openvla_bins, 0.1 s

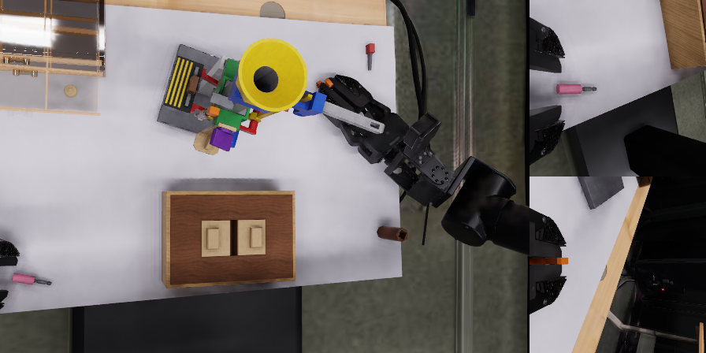R 120 -164 908, -67 -71 22, 74 -62 26, 8. L -388 152 737, 32 20 93, -24 96 -12, 39. Camera 876, 30 -4 -95

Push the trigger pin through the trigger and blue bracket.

128 128 128 128 128 128 0 129 129 130 128 128 128 117
